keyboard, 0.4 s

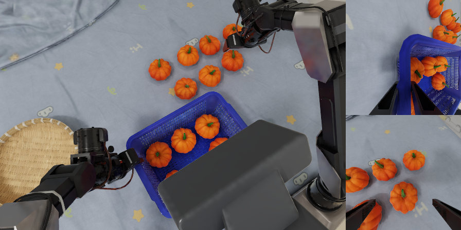R 229 644 506, -6 95 31, 98 0 18, 93. L -102 657 110, 47 84 27, 72 -54 43, 17. Camera 747, 0 93 37, 100 0 0

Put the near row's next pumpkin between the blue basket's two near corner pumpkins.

R> d3 w5 e1 L> x17
